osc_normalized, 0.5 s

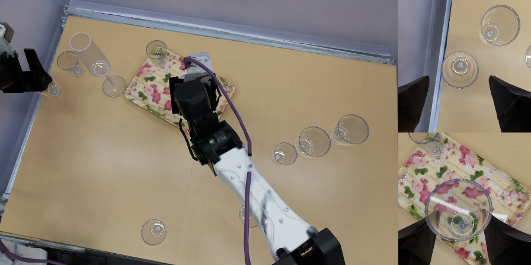R 496 56 126, 81 30 -51, 30 -95 -8, 58. L 470 489 119, 67 12 -73, 17 -99 0, 82. Camera 234 -11 757, 24 4 -97, 16 -99 0

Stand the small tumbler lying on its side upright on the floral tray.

[0.222, 0.100, -0.076, 0.000, -0.225, 0.131, 0.03, 0.000, 0.000, 0.000, 0.000, 0.000, 0.000, -0.99]
